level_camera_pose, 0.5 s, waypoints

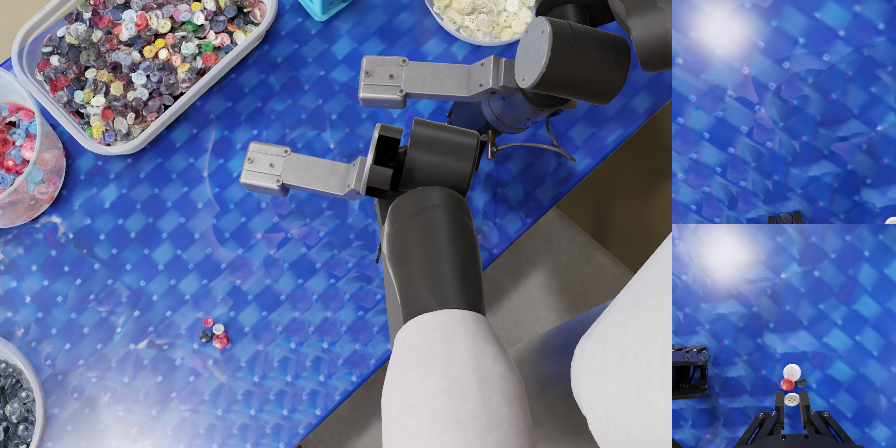R 120 921 304, -26 97 4, 14 0 99, 14. L 63 940 205, 0 100 -1, 23 1 97, 16. Camera 953, 0 97 23, 100 0 0
R530730326474597504514500599014 L516735301500600499523501597016

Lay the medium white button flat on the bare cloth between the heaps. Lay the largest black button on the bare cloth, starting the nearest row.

R530730326474597504514500599005 L515733301500600499523501597021
